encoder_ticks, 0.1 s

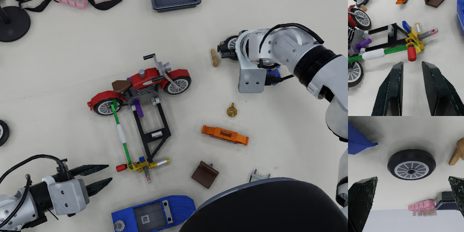R joints -75 -46 71 40 -61 -37 36, 411 -195 42, 49 -11 -87, 22 97 0, 77. L joints -8 64 -21 11 -24 -40 -59, 221 144 62, 19 -87 -45, -92 1 -39, 20. Camera 76 54 684, 33 -10 -94, -28 -96 0
1200,1520,2852,2509,1357,1630,2462,77,1956,2778,1814,2171,1772,1592,1377,20

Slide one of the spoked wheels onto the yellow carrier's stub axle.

1192,1563,2870,2593,1331,1625,2408,79,1956,2778,1814,2171,1772,1592,1377,21
